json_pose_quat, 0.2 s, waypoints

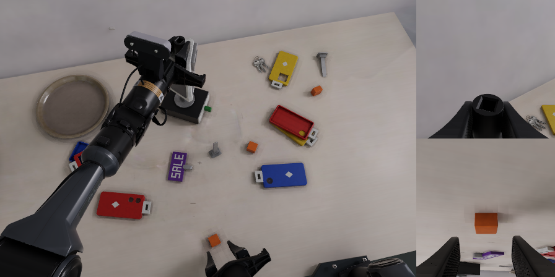R 129 -19 47, 63 15 -76, -24 97 0, 44. L 537 -19 258, 82 -55 -18, -56 -83 -2, 24. Camera 116 11 764, 37 -8 -92, -21 -98 0
{"right": {"position": [0.129, -0.019, 0.047], "rotation": [0.343, -0.114, 0.932, 0.040], "gripper": 0.044}, "left": {"position": [0.537, -0.019, 0.258], "rotation": [0.182, 0.731, -0.230, 0.616], "gripper": 0.024}}

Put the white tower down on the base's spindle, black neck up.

{"right": {"gripper": 0.045}, "left": {"position": [0.539, -0.014, 0.257], "rotation": [0.185, 0.733, -0.225, 0.615], "gripper": 0.000}}
